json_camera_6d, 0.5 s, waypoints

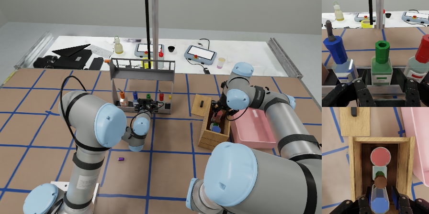R 317 47 914, -3 63 78, 96 25 -16, 42. L -82 -20 1091, 4 -39 92, 100 6 -2, 57. Camera 949, 1 -63 -78
{"right": {"position": [0.317, 0.047, 0.914], "rotation": [0.293, -0.738, 0.607, 0.956, 0.246, -0.162], "gripper": 0.042}, "left": {"position": [-0.082, -0.020, 1.091], "rotation": [0.046, -0.918, -0.393, 0.998, 0.059, -0.023], "gripper": 0.057}}

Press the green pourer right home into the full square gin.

{"right": {"position": [0.317, 0.046, 0.914], "rotation": [0.293, -0.739, 0.607, 0.956, 0.246, -0.162], "gripper": 0.042}, "left": {"position": [-0.088, -0.020, 1.061], "rotation": [0.043, -0.918, -0.394, 0.998, 0.057, -0.025], "gripper": 0.058}}
